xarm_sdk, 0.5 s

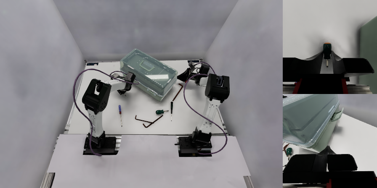R 491 -253 81, 31 95 -4, 91 -31 -28, 0. L 402 210 28, 47 52 -71, 74 -67 0, 31. Camera -119 23 854, 51 2 -86, 0 -100 -2
right.set_servo_cartesian([491.3, -253.2, 80.7, -97.8, -73.7, -10.9])
right.set_gripper_position(0)
left.set_servo_cartesian([401.5, 210.3, 27.8, -179.7, -44.5, 47.6])
left.set_gripper_position(321)

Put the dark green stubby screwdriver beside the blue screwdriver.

right.set_servo_cartesian([491.5, -253.2, 80.9, -97.8, -73.7, -10.8])
left.set_servo_cartesian([390.3, 205.6, 62.7, -178.8, -44.3, 47.1])
left.set_gripper_position(219)
